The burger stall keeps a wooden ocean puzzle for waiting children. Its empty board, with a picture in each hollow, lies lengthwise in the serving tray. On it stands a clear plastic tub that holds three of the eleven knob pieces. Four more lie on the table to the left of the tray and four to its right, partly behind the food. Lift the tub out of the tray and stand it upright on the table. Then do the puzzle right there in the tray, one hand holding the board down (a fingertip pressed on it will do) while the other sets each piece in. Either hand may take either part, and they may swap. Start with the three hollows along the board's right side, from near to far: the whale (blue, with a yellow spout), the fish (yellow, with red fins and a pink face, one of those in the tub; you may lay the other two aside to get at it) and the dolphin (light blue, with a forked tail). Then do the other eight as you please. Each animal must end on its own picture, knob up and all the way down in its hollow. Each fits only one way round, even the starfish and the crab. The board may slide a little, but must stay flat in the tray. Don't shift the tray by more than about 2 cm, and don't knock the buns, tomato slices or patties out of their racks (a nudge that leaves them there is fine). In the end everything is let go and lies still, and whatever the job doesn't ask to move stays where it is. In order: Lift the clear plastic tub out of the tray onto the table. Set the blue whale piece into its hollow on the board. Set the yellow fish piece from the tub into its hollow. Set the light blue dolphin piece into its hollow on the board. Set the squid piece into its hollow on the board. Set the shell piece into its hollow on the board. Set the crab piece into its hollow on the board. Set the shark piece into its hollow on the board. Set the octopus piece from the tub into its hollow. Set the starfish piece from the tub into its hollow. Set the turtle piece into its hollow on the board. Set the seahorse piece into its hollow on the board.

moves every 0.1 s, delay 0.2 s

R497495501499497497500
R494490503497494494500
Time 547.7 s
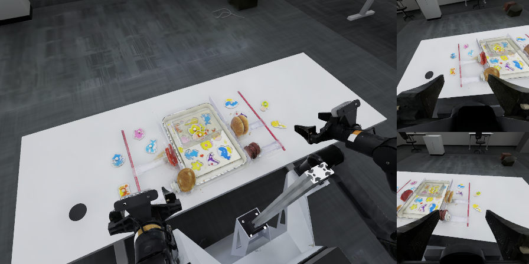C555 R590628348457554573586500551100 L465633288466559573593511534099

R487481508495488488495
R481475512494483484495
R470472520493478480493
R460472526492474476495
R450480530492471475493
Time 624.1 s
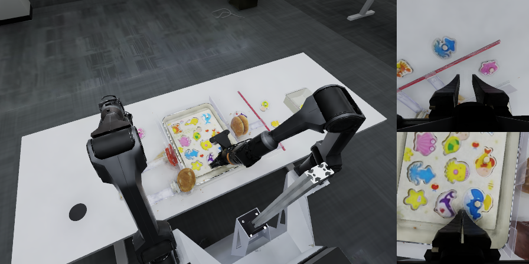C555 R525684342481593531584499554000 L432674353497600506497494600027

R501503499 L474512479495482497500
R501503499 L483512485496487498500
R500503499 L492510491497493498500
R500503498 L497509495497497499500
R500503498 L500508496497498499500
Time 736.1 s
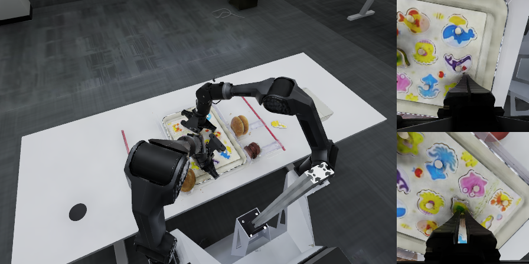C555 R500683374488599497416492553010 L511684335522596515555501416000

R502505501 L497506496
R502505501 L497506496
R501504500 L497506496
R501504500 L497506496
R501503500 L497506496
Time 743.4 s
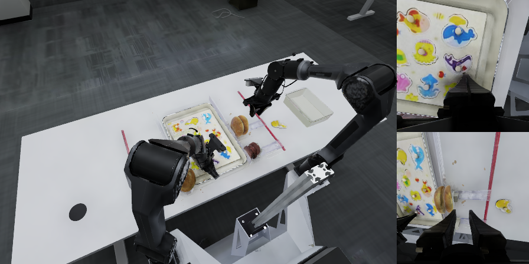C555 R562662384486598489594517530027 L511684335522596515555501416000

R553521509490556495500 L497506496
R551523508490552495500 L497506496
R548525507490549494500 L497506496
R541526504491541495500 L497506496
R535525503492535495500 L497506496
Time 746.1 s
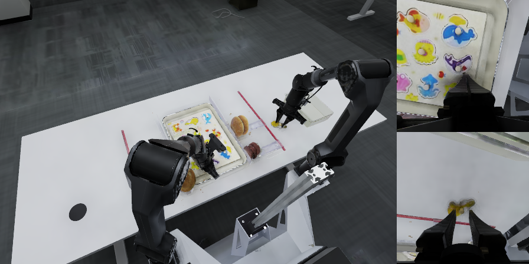C555 R596686389485598488561499421027 L511684335522596515555501416000

R498505501 L497506496
R498505501 L497506496
R498505501 L497506496
R498504501 L497506496
R498504501 L497506496
R498505501 L497506496
R498505501 L497506496
R498505501 L497506496
R498504501 L497506496
R498504501 L497506496
R498505501 L497506496
R498505501 L497506496
R498504501500500500472 L497506496
R498504501501500500472 L497506496
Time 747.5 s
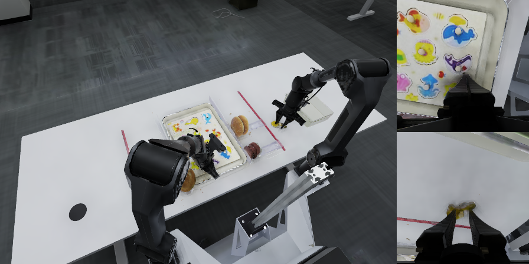C555 R596686389484598488561500421027 L511684335522596515555501416000

R499505498499500500486 L497506496
R499505498499500500491 L497506496
R499505498499500500491 L497506496
R499505498499500500491 L497506496
R499497498 L497506496
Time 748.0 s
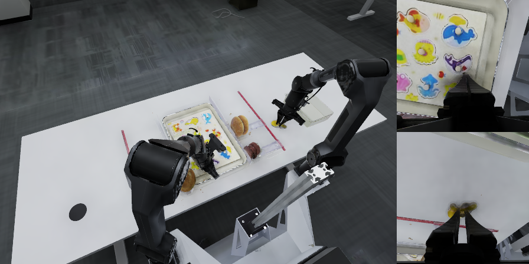C555 R596686390484598489560501420010 L511684335522596515555501416000

R499489498 L497506496
R495472498500495501491 L497506496
R491455499502491501491 L497506496
R476442502506475502491 L497506496
R463439503510461502491 L497506496
R453448502512449503491 L497506496
R450456501514445503491 L497506496
R449465501514443502491 L497506496
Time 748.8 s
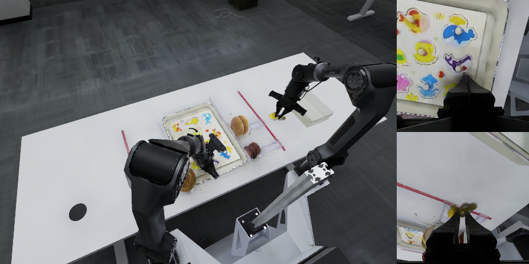C555 R588670390484598491579507440010 L511684335522596515555501416000

R447470502514442502491 L497506496
R446474502514442501491 L497506496
R446477502514442501491 L497506496
R447482502514442499491 L497506496
R447486502514441498491 L497506496
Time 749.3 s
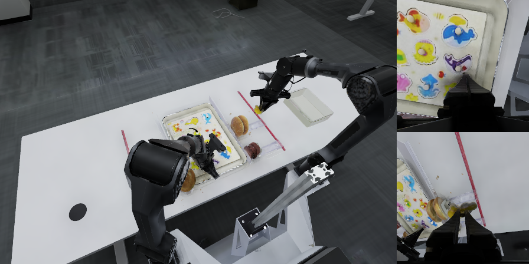C555 R566659390486599498598515515010 L511684335522596515555501416000

R447489502513441497491 L497506496
R447490502513441496491 L497506496
R447492502513442496491 L497506496
R447493501513442495491 L497506496
R448496501513442494491 L497506496
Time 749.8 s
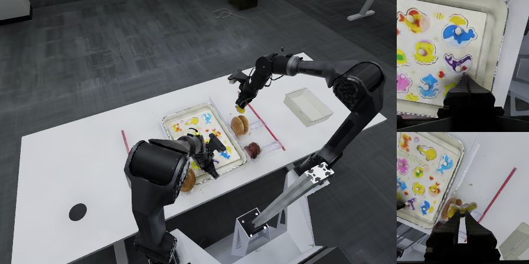C555 R545657391488599504556504583010 L511684335522596515555501416000

R448497500513442493491 L497506496
R448500500512442492491 L497506496
R448501500512442492491 L497506496
R448504500511442491491 L497506496
R448506500512442490491 L497506496
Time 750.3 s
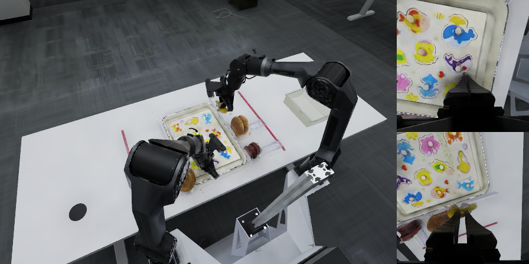C555 R524659392489599511479487597010 L511684335522596515555501416000

R449511499512442490491 L497506496
R450515499512443490491 L497506496
R455521499512448491491 L497506496
R459525499512454492491 L497506496
R471528498508466492491 L497506496
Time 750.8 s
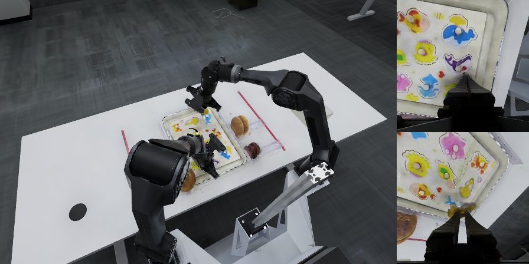C555 R503667393490598518415482549010 L511684335522596515555501416000

R479528498505477493491 L497506496
R489520499502487495491 L497506496
R495513499500494497491 L497506496
R497502498500497499491 L497506496
R497494498 L497506496
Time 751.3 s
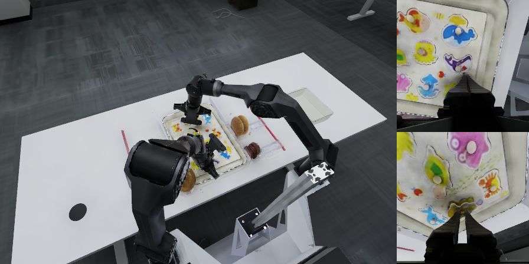C555 R494682393492597521401489512010 L511684335522596515555501416000

R497492498 L497506496
R497492498 L497506496
R497492498 L497506496
R497492498 L497506496
R498493498 L497506496
R499494499 L497506496
R499495499 L497506496
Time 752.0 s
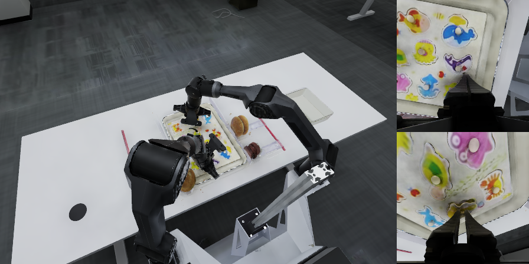C555 R494683393492597521401489511010 L511684335522596515555501416000

R499496500 L497506496
R499497500 L497506496
R500497500 L497506496
R500498500 L497506496
L497506496
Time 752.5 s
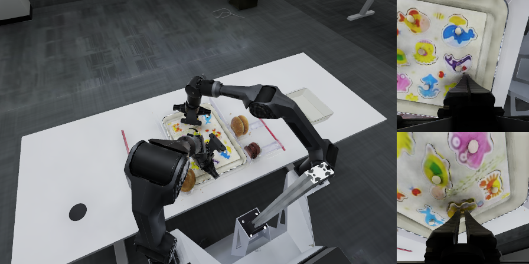C555 R494682393492597521401490510010 L511684335522596515555501416000

L497506496
L497506496
L497506496
L497506496
L497506496
R500504499500498499491 L497506496
R500507499501496499491 L497506496
R500508500501496500491 L497506496
R500509500 L497506496
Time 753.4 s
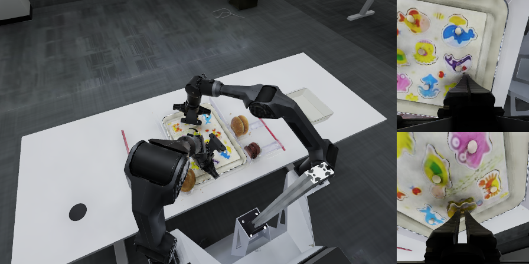C555 R494682393492597521401489509010 L511684335522596515555501416000

R499506501 L497506496
R498504501 L497506496
R499503501 L497506496
R499503501 L497506496
R499503501 L497506496
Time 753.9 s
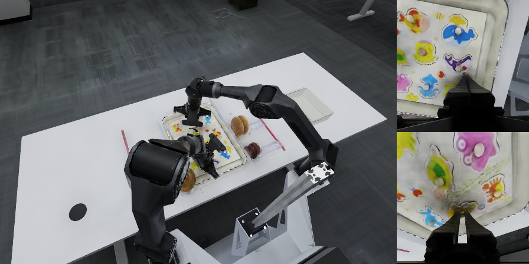C555 R494683392492597521401490507010 L511684335522596515555501416000

R499503501 L497506496
R499503501 L497506496
R500503500 L497506496
R500503500 L497506496
R500502500 L497506496
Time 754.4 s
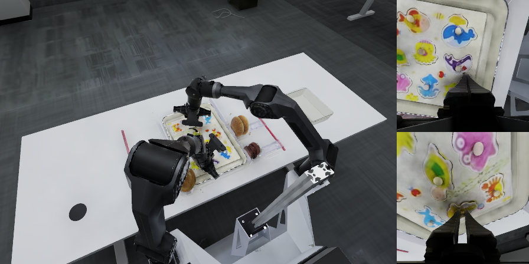C555 R494683393491597522401489506010 L511684335522596515555501416000

R500502500 L497506496
R501502500 L497506496
R500502500 L497506496
R500502500 L497506496
L497506496
R501501499 L497506496
R502500499 L497506496
R503500499 L497506496
R504500499 L497506496
R505500498 L497506496
R505500498 L497506496
R506500498 L497506496
R506500498 L497506496
R506501498 L497506496
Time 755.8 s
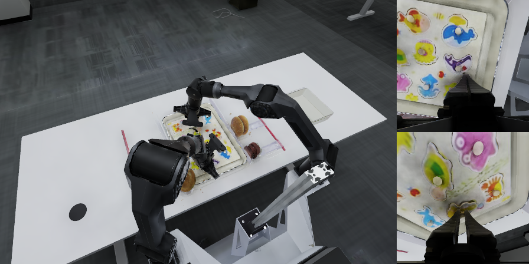C555 R494683393490597522401488506010 L511684335522596515555501416000

R506501498 L497506496
R505501498 L497506496
R506501498 L497506496
R505500498499501498514 L497506496
R504500498499501498508 L497506496
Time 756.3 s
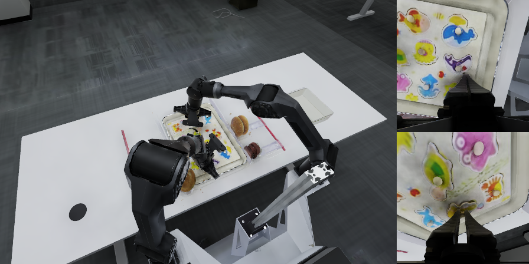C555 R494683393489597523401488506010 L511684335522596515555501416000

R503500499 L497506496
L497506496
R500497501 L497506496
R499497501 L497506496
R499498501 L497506496
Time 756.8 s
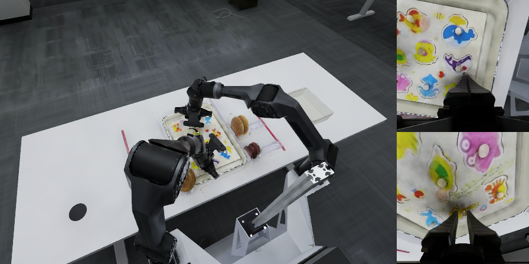C555 R495684392491597522401490506018 L511684335522596515555501416000

R499497501 L497506496
R499496501 L497506496
R499493501 L497506496
R499491501 L497506496
R499486501500500501510 L497506496
R499480501501500501510 L497506496
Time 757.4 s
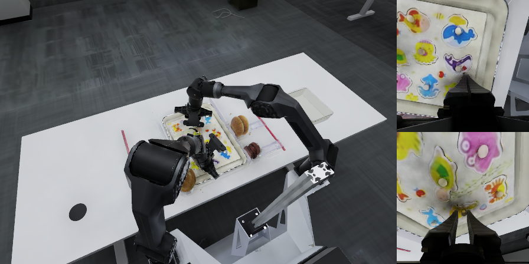C555 R496683392492597521401491506018 L511684335522596515555501416000

R498478501501500502506 L497506496
R497477502 L497506496
R496482502 L497506496
R496488502 L497506496
R497491502 L497506496
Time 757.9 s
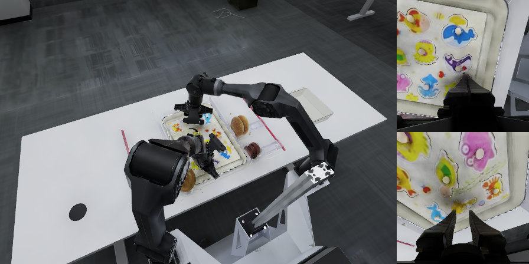C555 R496679392493598521401492507027 L511684335522596515555501416000

R497492502 L497506496
R497492502 L497506496
R497492502 L497506496
R497493502 L497506496
R498495501 L497506496
R499497501 L497506496
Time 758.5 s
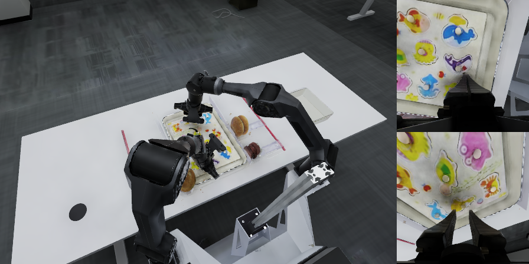C555 R496677392492597522401491507027 L511684335522596515555501416000

L497506496
L497506496
L497506496
L497506496
L497506496
R500495500501499501500 L497500496499500501514
R500488500502499503500 L497493496499500501506
R501474499502499504515 L496478494499500501524
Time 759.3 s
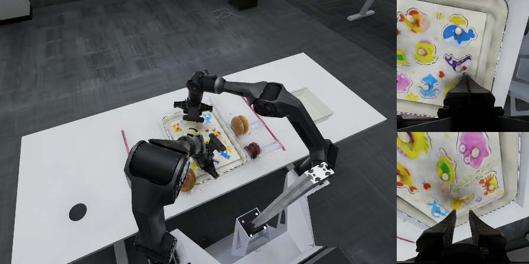C555 R495676392492597522401490506027 L511684335522596515555501416002

R502462498503500505515 L496463493499500501520
R511459493503500504524 L493455486499500501540
R520461488501500502517 L490454481500500501531
R521475487500500500510 L490465481500500500520
R519486488 L490477482500500500505
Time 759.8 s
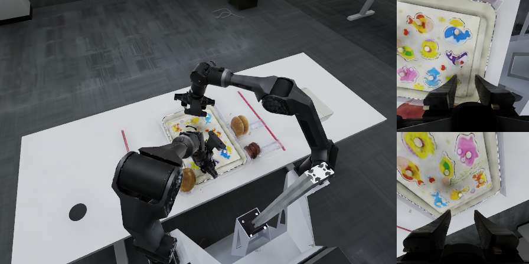C555 R497663392485595526402483505053 L509675331521597514555501416047

R512496493 L493489487
R507501496 L496493493
R502503498 L498495497
R502503498 L499495498
R501503499 L499495499
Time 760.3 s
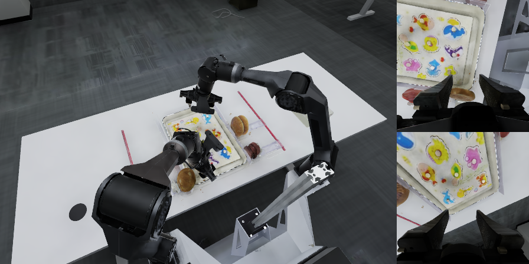C555 R502657388485596526401483505059 L506668326521597514555500417059

R501502499 L499495499
L499496499
L500497500
hold
hold
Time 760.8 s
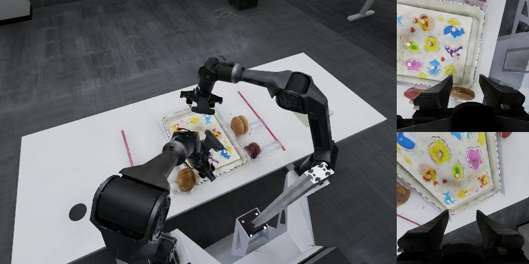C555 R503657388486596525401484505059 L506667326521597514555501416059

hold
hold
hold
hold
hold
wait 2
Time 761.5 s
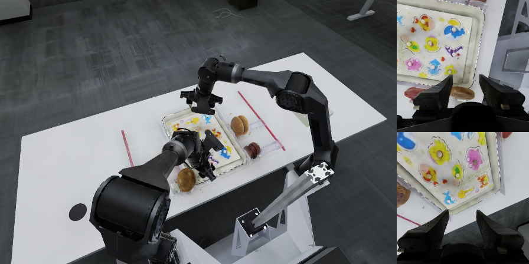C555 R503657388486596525401484505059 L506667326521597514555501417059

hold
hold
hold
hold
hold
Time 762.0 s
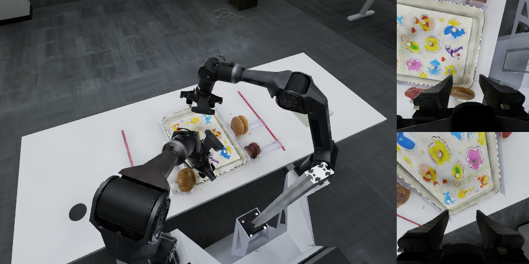C555 R503657388486596525401484505059 L506667326521597515555501417059

hold
hold
hold
hold
hold
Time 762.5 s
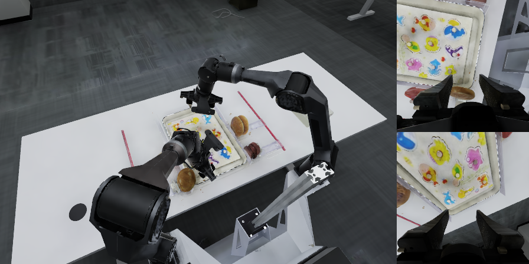C555 R503657388486596525401484505059 L506667326521597515555501417059

done
